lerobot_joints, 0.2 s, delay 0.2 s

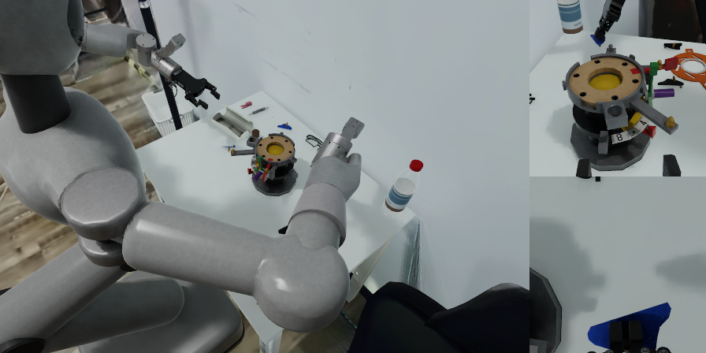R joints 86 53 -102 -88 111 40 -15, 545 -203 134, 43 31 -85, 34 -93 -16, 5. L joints -83 80 108 -101 -70 -13 -46, 397 172 246, 28 -91 -31, -96 -30 -1, 50. Camera 21 -565 878, 39 49 -78, 78 -63 0
{"right_j1.pos": 86.0, "right_j2.pos": 53.0, "right_j3.pos": -102.3, "right_j4.pos": -87.7, "right_j5.pos": 111.3, "right_j6.pos": 40.0, "right_j7.pos": -14.5, "right_grip.pos": 7, "left_j1.pos": -82.7, "left_j2.pos": 80.1, "left_j3.pos": 107.8, "left_j4.pos": -101.2, "left_j5.pos": -69.9, "left_j6.pos": -12.8, "left_j7.pos": -46.0, "left_grip.pos": 71}

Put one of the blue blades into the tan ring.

{"right_j1.pos": 91.5, "right_j2.pos": 57.7, "right_j3.pos": -100.7, "right_j4.pos": -104.4, "right_j5.pos": 114.6, "right_j6.pos": 43.9, "right_j7.pos": -22.6, "right_grip.pos": 0, "left_j1.pos": -82.7, "left_j2.pos": 80.1, "left_j3.pos": 107.8, "left_j4.pos": -101.2, "left_j5.pos": -69.9, "left_j6.pos": -12.8, "left_j7.pos": -46.0, "left_grip.pos": 71}
